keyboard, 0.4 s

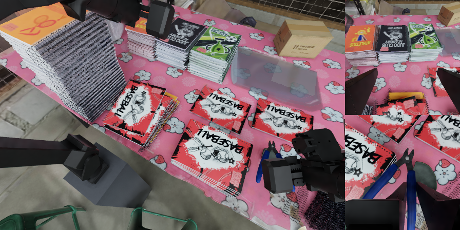R 272 394 102, -5 88 47, 99 0 11, 11. L -58 218 411, 41 62 66, 85 -1 -52, 86. Camera 516, -1 85 52, 100 1 0

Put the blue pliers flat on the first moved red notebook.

R> a14 f9 w108 e7 x11
